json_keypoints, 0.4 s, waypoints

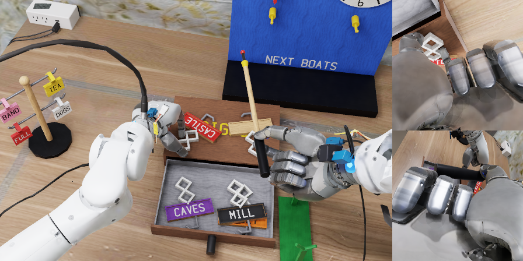R 506 -30 253, 26 96 -8, 6 7 100, 12, tips -39 -149 230, -39 -171 232, -15 -140 134, 6 -140 130, 26 -146 123. L 604 132 58, 7 -20 -98, 94 34 0, 35, tips -43 148 225, -43 194 226, -16 156 126, 5 157 121, 24 162 112. Camera 36 -18 883, 59 12 -80, 20 -98 0
{"right": {"points": [474.3, -145.3, 262.8, 504.6, -31.0, 237.1, 506.6, -28.8, 269.1], "thumb": [-38.8, -149.1, 230.3], "index": [-38.9, -170.9, 231.7], "middle": [-14.9, -139.9, 133.9], "ring": [6.0, -140.3, 130.1], "little": [25.6, -145.5, 122.6]}, "left": {"points": [595.4, 156.2, 174.8, 629.5, 141.8, 57.4, 577.7, 123.0, 57.6], "thumb": [-43.1, 148.1, 225.3], "index": [-42.7, 193.6, 226.3], "middle": [-16.0, 156.0, 126.1], "ring": [4.9, 156.7, 121.3], "little": [23.9, 162.1, 112.1]}}

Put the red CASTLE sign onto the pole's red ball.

{"right": {"points": [474.3, -145.3, 262.6, 505.0, -30.6, 243.0, 506.2, -29.2, 262.9], "thumb": [-39.1, -148.3, 230.7], "index": [-38.7, -170.5, 231.6], "ring": [6.0, -140.2, 130.2]}, "left": {"points": [595.7, 155.9, 174.7, 622.1, 138.5, 57.5, 587.0, 125.7, 57.4], "thumb": [-40.2, 154.0, 223.7], "index": [-41.1, 189.2, 225.3]}}
